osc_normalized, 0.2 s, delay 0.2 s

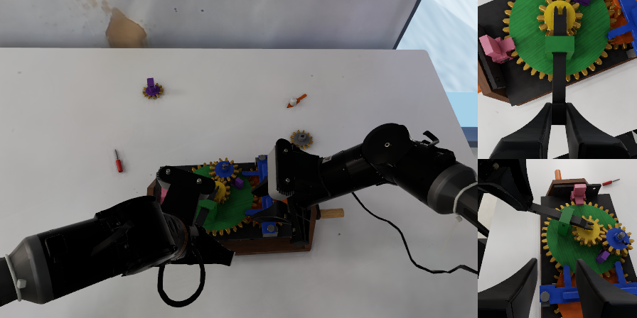R 233 -46 166, 1 70 -71, 100 -4 -3, 39. L 180 69 141, 28 -11 -95, -35 -94 0, 14. Camera 2 4 683, 52 -3 -85, -2 -100 2

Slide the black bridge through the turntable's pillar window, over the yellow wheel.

[0.000, 0.000, 0.000, 0.000, 0.000, 0.000, 0.20, 0.045, -0.017, 0.003, 0.000, 0.000, 0.000, 1.00]
